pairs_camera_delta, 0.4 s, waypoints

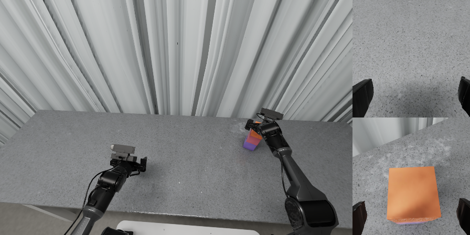R 438 60 768, 36 5 93, 86 36 -35, 99. L -194 189 686, 13 -9 99, 99 10 -12, 98. Camera 780, 0 -70 -71

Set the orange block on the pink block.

R: position x=-31 y=+10 z=-61 rotation rx=+2.5 ry=+1.7 rz=-1.7 grip=+1 | L: position x=+0 y=+0 z=+0 rotation rx=+0.0 ry=+0.0 rz=+0.0 grip=+1
